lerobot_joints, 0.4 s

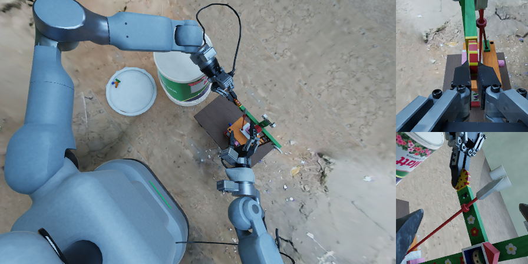R joints 2 28 -67 123 9 -14 13, 475 -1 478, 67 70 -26, 52 -19 84, 100. L joints -28 -38 86 -79 -66 -12 50, 531 79 440, 7 -87 -50, -100 -3 -9, 7. Camera 274 3 1205, 9 11 -99, 77 -64 0
{"right_j1.pos": 1.8, "right_j2.pos": 27.6, "right_j3.pos": -67.2, "right_j4.pos": 123.4, "right_j5.pos": 8.6, "right_j6.pos": -14.3, "right_j7.pos": 12.8, "right_grip.pos": 99, "left_j1.pos": -28.0, "left_j2.pos": -38.3, "left_j3.pos": 85.6, "left_j4.pos": -79.3, "left_j5.pos": -65.7, "left_j6.pos": -12.2, "left_j7.pos": 50.5, "left_grip.pos": 7}

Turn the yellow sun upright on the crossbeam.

{"right_j1.pos": 1.1, "right_j2.pos": 27.3, "right_j3.pos": -67.3, "right_j4.pos": 123.7, "right_j5.pos": 9.5, "right_j6.pos": -14.2, "right_j7.pos": 13.6, "right_grip.pos": 100, "left_j1.pos": -28.3, "left_j2.pos": -37.4, "left_j3.pos": 85.6, "left_j4.pos": -79.4, "left_j5.pos": -65.6, "left_j6.pos": -12.1, "left_j7.pos": 51.5, "left_grip.pos": 56}
